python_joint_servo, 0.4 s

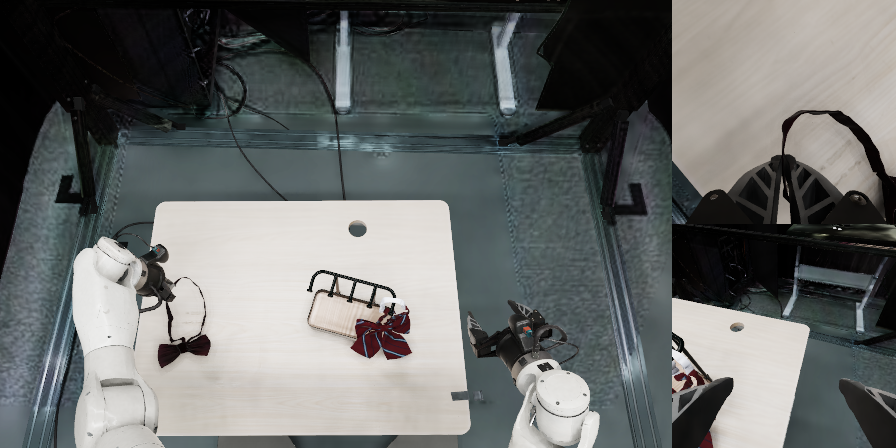R joints -114 -82 124 -135 -10 49 55, 358 -303 274, 80 21 -57, 27 -96 2, 82. L joints 52 -54 -75 -42 28 30 -74, 479 403 72, 14 -26 -96, -64 -76 11, 2. Camera 80 -2 1312, 41 0 -91, 0 -100 0
right.servo_j([-1.990, -1.433, 2.170, -2.350, -0.174, 0.855, 0.952])
right.gripper.move(0.082)
left.servo_j([0.909, -0.946, -1.311, -0.738, 0.487, 0.516, -1.293])
left.gripper.move(0.002)

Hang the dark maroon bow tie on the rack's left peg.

left.servo_j([0.993, -0.877, -1.359, -0.964, 0.424, 0.543, -1.412])
left.gripper.move(0.000)
